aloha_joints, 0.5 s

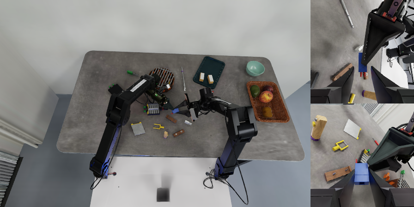R joints 9 106 60 -21 -66 -112, 334 -89 88, -3 90 -44, 70 32 63, 24. L joints -30 137 116 -64 59 22, 341 -58 97, -40 -75 -53, -61 -21 76, 28. Camera -126 47 979, 49 -1 -87, 1 -100 2
[-0.517, 2.400, 2.032, -1.122, 1.023, 0.392, 0.32, 0.150, 1.858, 1.053, -0.367, -1.155, -1.956, 0.27]

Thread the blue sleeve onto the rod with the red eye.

[-0.587, 2.441, 2.133, -1.077, 0.771, 0.349, 0.34, -0.010, 1.727, 1.067, -0.507, -1.009, -1.705, 0.00]
